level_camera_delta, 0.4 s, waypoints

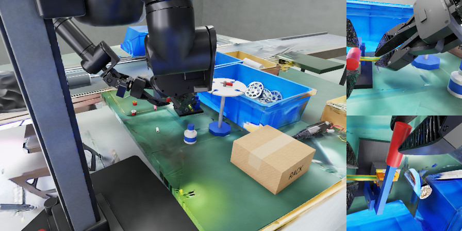R 70 476 884, 24 66 71, 78 -57 26, 19. L -17 443 899, 92 38 -5, -38 92 -12, 31. Camera 523, 0 50 86, 100 0 0

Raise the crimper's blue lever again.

R502499501500500499502 L508473506497499511499
